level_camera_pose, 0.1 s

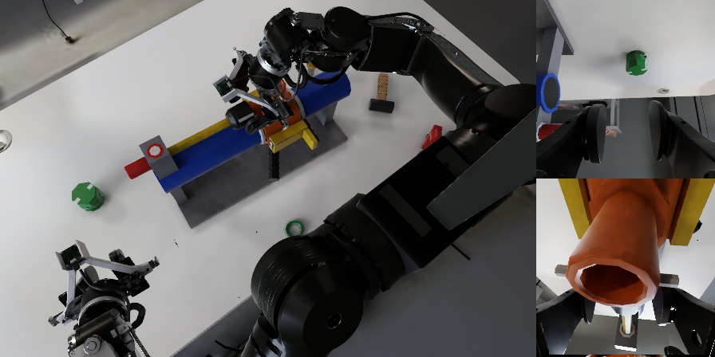R -49 632 387, -49 86 -15, 50 13 -86, 65. L -266 630 100, -37 71 60, -85 0 -52, 38. Camera 852, 0 93 37, 100 0 0
R488658347451586485550513414065 L433658275463571560415500448038

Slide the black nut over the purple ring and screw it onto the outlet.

R488657347457587475551501414030 L433657275463571560415500448039
